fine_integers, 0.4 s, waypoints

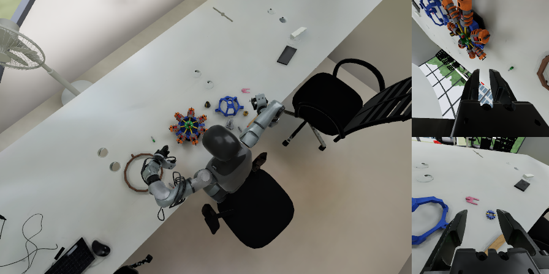R 163 -437 114, 74 -52 -42, -49 -85 18, 53. L 285 169 151, 42 -63 -65, 11 75 -66, 17. Camera -76 196 1235, 23 -20 -95, -68 -74 -1
16280,-43724,11449,22929,-4774,13721,5258,28460,16880,15149,-756,25047,-9819,1676

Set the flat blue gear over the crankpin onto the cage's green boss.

15762,-48760,2095,21686,-10637,12417,5298,28469,16896,15165,-756,25045,-9819,1716
